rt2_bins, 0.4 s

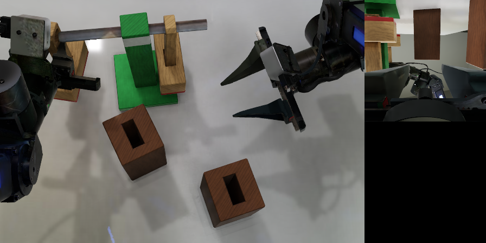R 437 -111 134, -13 96 -26, -99 -13 1, 51. L 559 144 173, 86 -27 -43, 32 95 4, 16. Camera 216 11 802, 28 -5 -96, -18 -98 0

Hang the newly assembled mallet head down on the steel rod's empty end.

0 128 128 128 128 128 128 98 125 124 128 128 128 128 255
